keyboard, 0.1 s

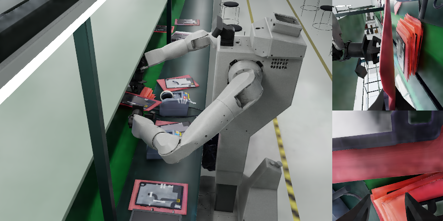R -202 1153 1900, -16 97 -19, -84 -4 54, 43. L -167 1112 1660, 2 17 99, -13 98 -16, 7. Camera 1313, 0 56 83, 100 0 0

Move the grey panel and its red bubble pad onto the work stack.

L> d20 r2 s8 q2 x7
